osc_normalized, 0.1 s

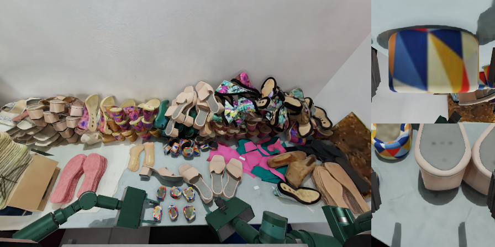R 216 -122 101, 54 31 -79, 49 -87 -1, 70. L 195 142 24, -6 -80 -60, 100 -6 -2, 72. Base. Camera 60 -1 836, 64 0 -77, 0 -100 0

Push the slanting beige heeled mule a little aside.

[0.000, 0.000, 0.000, 0.000, 0.000, 0.000, -0.74, 0.000, 0.000, 0.000, 0.000, 0.000, 0.000, -0.78, 0.000, 0.000, 0.000]
